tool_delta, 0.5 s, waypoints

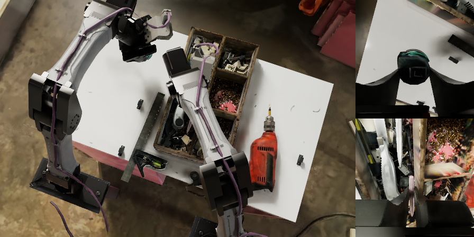R 53 1027 281, 26 94 22, 93 -19 -32, 10. L -114 994 443, 45 89 5, 14 -1 -99, 57. Camera 1112, 0 97 23, 100 0 0

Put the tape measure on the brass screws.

R481490531500491500490 L500500500500501500459
